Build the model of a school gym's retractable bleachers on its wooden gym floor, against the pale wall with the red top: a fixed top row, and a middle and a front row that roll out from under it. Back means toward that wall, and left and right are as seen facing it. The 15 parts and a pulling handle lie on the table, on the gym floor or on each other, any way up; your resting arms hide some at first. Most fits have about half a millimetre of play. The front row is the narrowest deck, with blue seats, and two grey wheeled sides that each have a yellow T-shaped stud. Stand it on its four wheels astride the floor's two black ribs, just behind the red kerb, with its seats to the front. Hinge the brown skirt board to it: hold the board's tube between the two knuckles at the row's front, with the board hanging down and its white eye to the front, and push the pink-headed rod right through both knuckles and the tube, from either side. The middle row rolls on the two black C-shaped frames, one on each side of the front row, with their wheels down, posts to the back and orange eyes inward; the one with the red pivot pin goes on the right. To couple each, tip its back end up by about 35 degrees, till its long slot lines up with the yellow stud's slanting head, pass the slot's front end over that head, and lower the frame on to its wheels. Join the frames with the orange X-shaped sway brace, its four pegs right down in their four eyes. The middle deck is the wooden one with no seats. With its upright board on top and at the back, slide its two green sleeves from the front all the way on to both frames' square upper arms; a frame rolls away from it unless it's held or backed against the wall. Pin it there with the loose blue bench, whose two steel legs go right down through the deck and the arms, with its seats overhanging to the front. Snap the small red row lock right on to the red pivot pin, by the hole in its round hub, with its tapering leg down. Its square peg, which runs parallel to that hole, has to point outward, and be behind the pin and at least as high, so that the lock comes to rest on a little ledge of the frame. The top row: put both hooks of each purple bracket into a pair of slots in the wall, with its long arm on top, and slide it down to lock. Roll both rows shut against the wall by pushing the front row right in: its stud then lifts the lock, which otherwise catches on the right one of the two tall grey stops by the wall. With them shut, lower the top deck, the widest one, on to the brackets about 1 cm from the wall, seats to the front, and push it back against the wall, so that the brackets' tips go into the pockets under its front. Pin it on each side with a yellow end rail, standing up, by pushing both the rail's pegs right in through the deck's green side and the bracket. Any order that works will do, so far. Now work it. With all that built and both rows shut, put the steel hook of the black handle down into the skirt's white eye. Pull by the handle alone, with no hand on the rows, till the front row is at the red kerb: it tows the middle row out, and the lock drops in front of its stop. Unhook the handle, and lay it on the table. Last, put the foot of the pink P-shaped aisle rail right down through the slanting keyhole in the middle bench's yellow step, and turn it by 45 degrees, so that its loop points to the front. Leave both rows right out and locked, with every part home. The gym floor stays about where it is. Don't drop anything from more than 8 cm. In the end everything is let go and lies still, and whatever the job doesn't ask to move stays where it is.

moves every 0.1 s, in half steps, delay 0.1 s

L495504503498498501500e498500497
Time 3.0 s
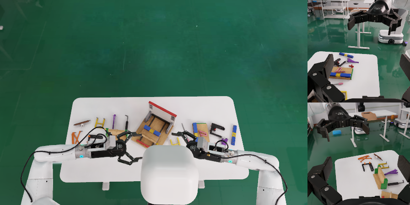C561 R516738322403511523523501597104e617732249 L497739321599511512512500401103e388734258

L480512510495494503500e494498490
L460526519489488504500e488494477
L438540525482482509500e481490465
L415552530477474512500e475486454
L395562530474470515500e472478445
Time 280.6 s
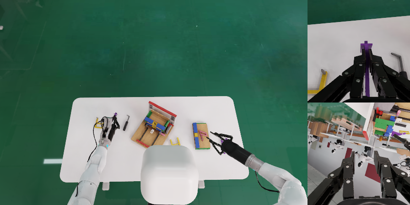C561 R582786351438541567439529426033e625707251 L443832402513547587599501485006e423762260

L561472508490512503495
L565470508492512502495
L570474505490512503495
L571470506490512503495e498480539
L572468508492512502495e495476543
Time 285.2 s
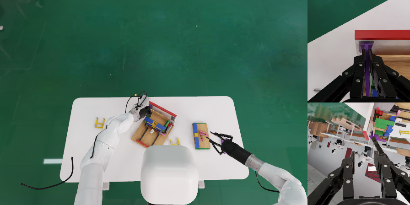C561 R582786351438541567439529426033e625707251 L500812408535574558585501448006e440735298

L505502504
L504508502
L503510501
L502510499
L502508499
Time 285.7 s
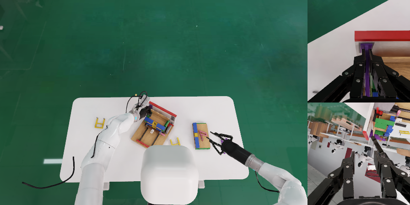C561 R582786351438541567439529426033e625707251 L500814408535573558585501448006e441735298

L502508499
L503504501
L500500500
hold
hold
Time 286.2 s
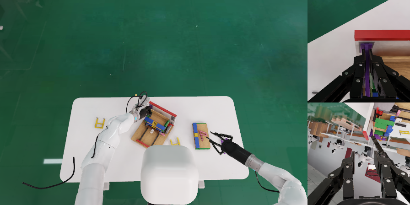C561 R582786351438541567439529426033e626706250 L500814408535573559585501448006e441735298

hold
R506500499495506499500 L500500500500500500514
R511500496487512498500 L501498502500500500510
R528502497482520497500 L500498500500500500507
R545504501478526494500
R552510501477526493500 L492486491
R555508509481526492500 L482478478
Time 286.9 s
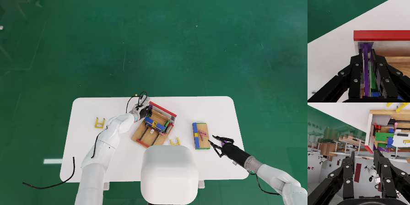C561 R588793347450557566428515433033e629696243 L500813407535573558585500448015e439736297

R552514509481526492500 L473464467
R550520505480526493500 L466458459
R550520510480524493495e491454528 L458454465
R544516518481522492495e486450550 L450458467500496500500
R539516523483520494495 L443462471493490492500
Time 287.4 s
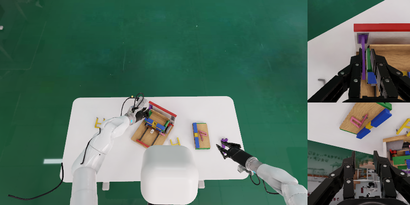C561 R604804345471575560412504453028e627687245 L493801397536573558586498449015e427736294

R538528512480518493500 L439466471488486488500e444478492
R539546500477518493500 L433466477487480487500
R536548497478518494500 L431466478487480487500
R532556495478516494500 L432470475486480485500
R530560491478516494500e452498591 L432472475485480483500
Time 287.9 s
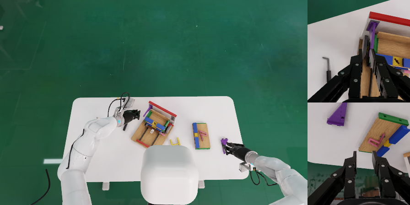C561 R614814344483585550405500469027e621682260 L480794390537575555591482464015e416732291

R527564491478516494500e448506592 L430474477485480483500
R521564492476516495500 L430476477485480483500
R516566492476514495500 L429478475485478483500
R514570492478512494500 L430480472485478483500e444472473
R503560493482510497500 L430482472485478483500e441470468
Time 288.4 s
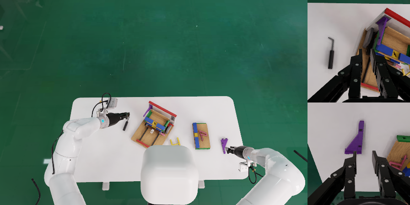C561 R623829343495593535401499487027e610686279 L465789383540576551591463484015e405728286

R496550493483508499500 L425480475488476484500
R492528495490502499500 L425480475488476484500
R489514497495496499500 L428486469486478485500
R493504497 L428490469485478483500
R495502499 L436492471486480485500e461472465
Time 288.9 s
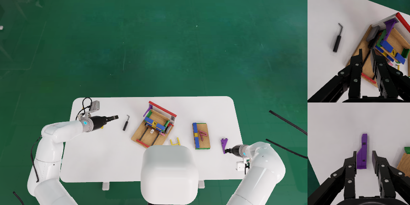C561 R623835342497596528400499491027e603693286 L449784376542576550585448507015e394723278

R495502499 L454498481489486490500e470474476
L459496490493490492500
L464498491495490491500
L467502487494490494500
L473504486495492496500
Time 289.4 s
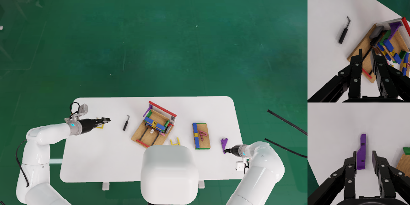C561 R623835342496596528400499490027e603693287 L439784371543576548579442519015e388720273

L479502489497494495500
L484508493
L487512498e490490492
L492514498e490490492
L487510501
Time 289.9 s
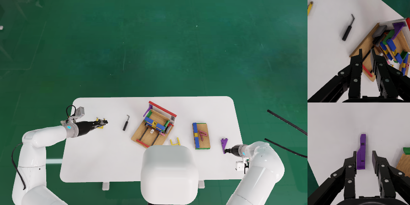C561 R623835342496596528400499490027e602693287 L436786369544576548578441522015e386719270

L489510502
L495508499
hold
hold
hold
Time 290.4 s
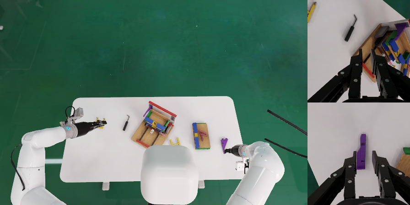C561 R623835342496596528400499490027e602695287 L435788369544576548578441522015e386719269

hold
R500524507
R500550512497502499500
R493556504
R487550498
R493534500
R494524501
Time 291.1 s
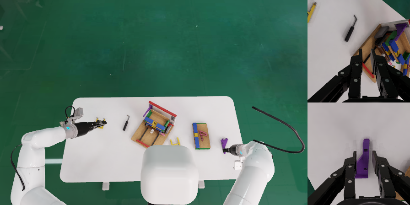C561 R623845345497596527400500491027e600705288 L435788369544576548578441522015e386719269

R494518501
R494516501
R496512500
R496508500
R496502500500500500474
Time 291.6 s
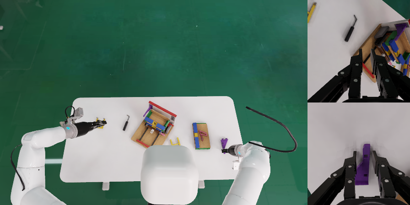C561 R623848345498596527400500491027e599709288 L435788369544576548578441522015e386719269

R495500503501500502474
R497500502501500502485
R497500499500500500489
R501500497500500500489
R500500500500500500489
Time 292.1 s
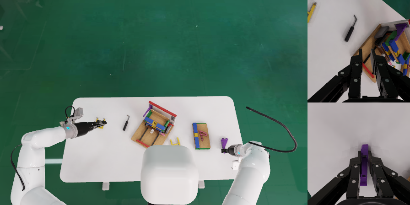C561 R622848346497596527400500491012e599709288 L435788369544576548578441522015e386719269

R502488499
R503476501
R508458505
R507448508
R505462509
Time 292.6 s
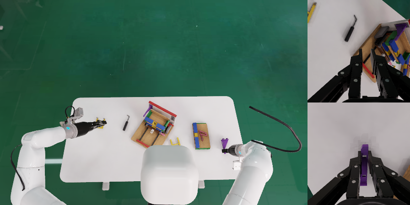C561 R622842344497597526400499491012e599704289 L435788369544576548578441522015e386719269

R504480511
R505494504
R504498500
hold
hold
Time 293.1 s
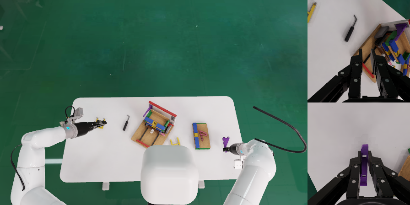C561 R623840345497596527400499491012e600701288 L435788369544576548578441522015e387719270

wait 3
R489496502498502508490 L514496501498504504500
R477492504498504515490 L531494500497510507500
R459484501498506520490 L556486504498514508500
R442478500499508522490 L569484506499516510500
R433470509499508522490 L577480508500516512500
R432466515501508521490 L577480508499516510500e529472548
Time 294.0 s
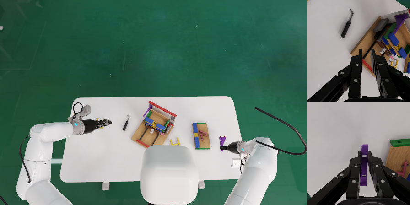C561 R612835346483595526401483497012e601703287 L446786369542581542584448517015e391716278

R433468517501506521490 L578480505501516509500e529468545
R431466513501506521490 L573476510502512508500
R434468511500504519490 L573478510501514509500
R433468512499506517490 L575482504498516508500
R433466517499504517490 L578482505500514507500e543460544
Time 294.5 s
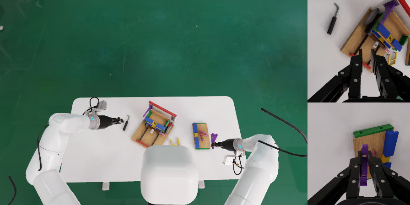C561 R596827349469591526405467503012e601701287 L463783370540585535589455507015e401710290

R428464515500504519490 L576482503501512509500e543456542
R429468514500504519490 L574476507501514509500
R430468512498504520490 L577476508501514509500
R430466516500504519490 L576482503499514510500
R431470509499504517490 L576484503499514510500e564452537
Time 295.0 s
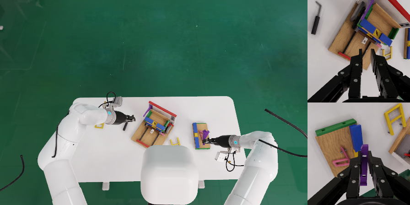C561 R580819352456586527412453507012e601700288 L480779371537588530592462499015e414702300

R429468510499504517490 L576484503499516510500e566446533
R429464517499502517490 L577476508501514509500
R428466513498502520490 L578476505501514509500
R429470510498502520490 L577482501499518510500
R432474503497504518490 L561486501499516510500
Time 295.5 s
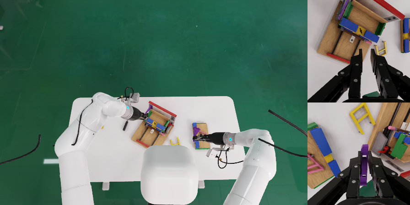C561 R564811354444578527421440511012e599700289 L497776372533591525594470487015e431692307

R431470509497502518490 L550488498499514510500
R431464513499502517490 L528494497500508507500e546466503
R430468512499502517490e494494506 L514496496e516476500
R431468509499504517490 L501494502
R432466510499504517490 L499496503
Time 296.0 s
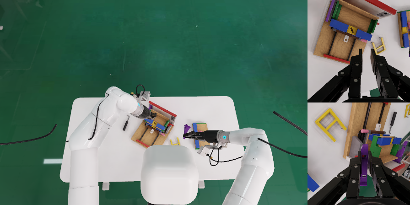C561 R547804356434570528431429515012e598700290 L503775372530593522595474482015e442686308

R432466510499504517490
R429464514499504517490
R432466510499504517490
R431466513500506519490
R432468510500506519490 Le501484497
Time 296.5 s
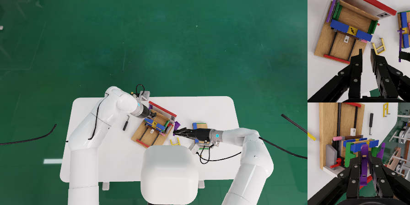C561 R531796359425559530444420519012e597698291 L503775372530593522595474482015e442685308

R432468508497504518490 Le499484498
R432466508497504518490 L499496503
R430468507498504520490
R432470508498504520490 L498504497
R439476506497504518490 L499502498
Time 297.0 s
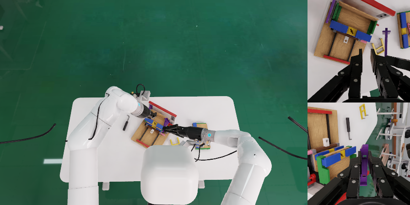C561 R514787362417546533460411523012e595700292 L503775372530593522595474482015e442684308

R457484502498504513490
R463488501497502511490
R467484503498504513490
R467484503500502512490
R474490499496502509490 Le501486497
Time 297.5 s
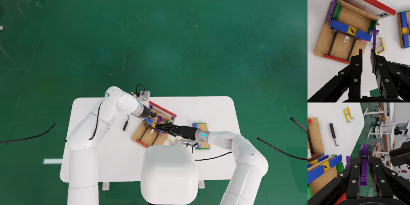C561 R506784362414538535469408525012e594703292 L504775371530593522595474482015e442683308

R478490502498502508490 Le501486497
R481492500500502507490 L498496504
R484494500500502507490
R484492500498502508490 L496504498
R483492503499502510490 L499504498
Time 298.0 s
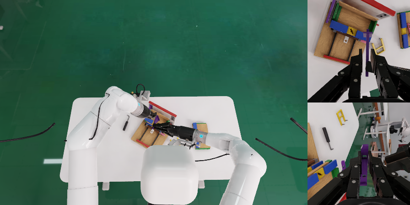C561 R503782363413534536475407527012e594705292 L503775372530593523595474482015e442682308

R482492501498502513490
R487496498498502508490
R492500495
R496496500
R499494505
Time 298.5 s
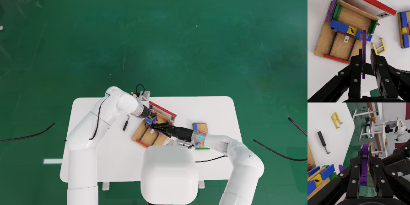C561 R501782362412530537479406528012e594708292 L503775372530593522595474482015e442682308

R498496504
R499496503
hold
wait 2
L504516502499502498500
L506530506499502494500
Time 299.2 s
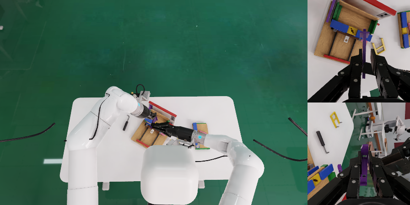C561 R501781363412530537480406527012e594708292 L504776373531592522594473481015e442683308

L507536503497500495500
L500522500
L504516500
L508518502
L507520500499500498500
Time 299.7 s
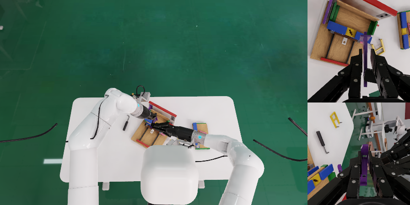C561 R501781363412530537480406528012e594708292 L505781373533592522594471481015e442687308

L505518501
L504516502
L505514501
L504514500
L502512499
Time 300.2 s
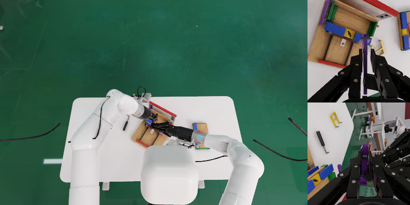C561 R501781363412530537480406528012e594708292 L507784374533592521594470481015e443689309

L500508500
L500504500500500500485
L500504500500500500485
L499504498500500500493
L501502497500500500494
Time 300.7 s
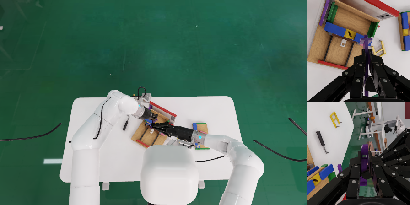C561 R501781363412530537480406528012e594708292 L506785374533592522594471481006e443689309

L501502497500500500494
L501502497500500500494
hold
hold
hold
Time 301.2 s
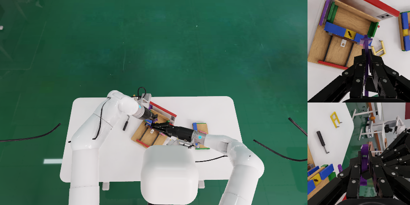C561 R501781363412530537480406528012e594708292 L506785374533592522594471481006e442689309

hold
R498498501500500500514
R501498502500500500510
R501498502500500500507
R503502498 L498498504
R516498492 L498498504
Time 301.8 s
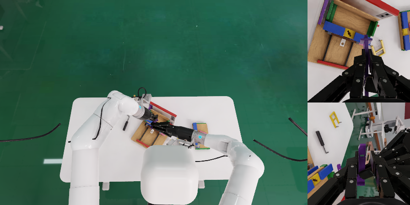C561 R501781363412529537480406527021e595708291 L507785374533592521594471481006e442690309

R529494485
R550488479
R565484475
R570482481492510507500 L499482503501502502495
R568482485487520517500 L499466503503504501495
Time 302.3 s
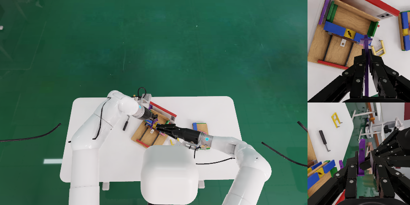C561 R511777358412528538483406529021e601706287 L506785374532592521594472481006e443689309

R571486483485524518500 L518454503508510502495
R575490481484522516500 L531452505515514505495
R577490484486520515500 L545484506517518509495
R576492483487520517500 L556518504515518510495
R574494479486520515500 L556544497510516508495
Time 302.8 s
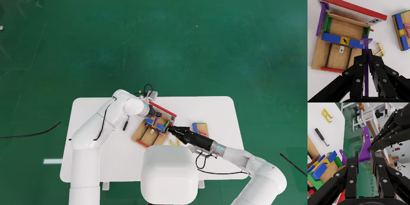C561 R527772354416519551504409541021e611706277 L514779375530591528592479467006e446686308

R573494478486520515500 L557550494509516507495
R574492479486518515500 L550556494509514507495
R574496479486518515500 L549558489508512505495
R574498479488518514500e533506446 L545560489508512505495
R573498478488518514500e532504444 L543560490506512506495
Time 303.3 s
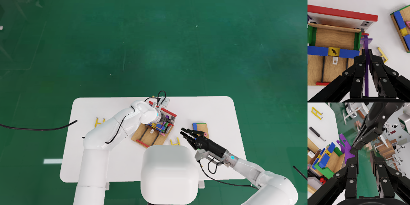C561 R543769350422513561524416549021e619707266 L526792375529590532589488455006e454693309

R576502475487518513500 L538564494507510503495
R573502475485518514500 L536564497507510503495
R573498478488518514500 L524564502508508505495
R572500476488518514500 L521558508509506504495
R570504477487518513500e519498449 L513546513509504504495
